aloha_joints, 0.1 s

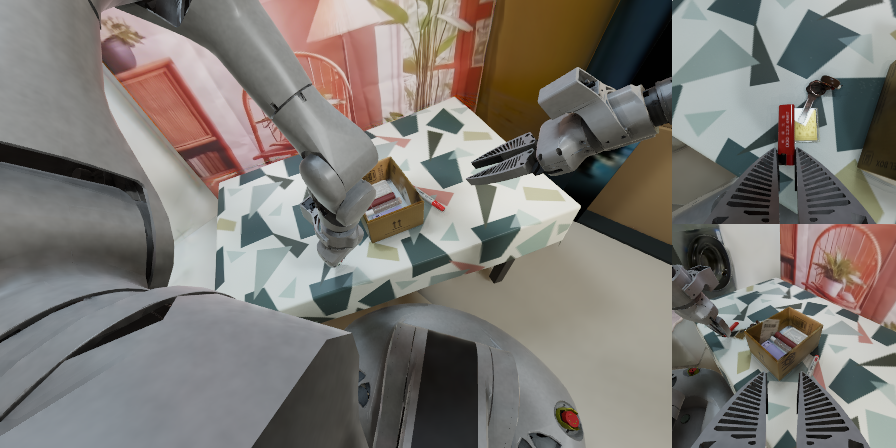R joints -7 -57 -45 -113 38 -41 52, 494 -4 212, 11 76 -65, 99 -14 0, 40. L joints -70 25 157 -142 124 -55 4, 318 285 45, 13 27 -95, 89 -46 -1, 21. Base. Head 25 54. Camera 29 48 643, 51 36 -78, 32 -92 -22
[-1.218, 0.439, 2.738, -2.473, 2.161, -0.960, 0.071, 0.18, -0.123, -0.999, -0.784, -1.977, 0.661, -0.710, 0.913, 0.34, 0.000, 0.000, 0.000, 0.436, 0.942]

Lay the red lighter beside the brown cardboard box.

[-1.218, 0.445, 2.734, -2.469, 2.114, -0.960, 0.051, 0.13, -0.123, -0.999, -0.784, -1.977, 0.661, -0.710, 0.913, 0.35, 0.000, 0.000, 0.000, 0.436, 0.942]
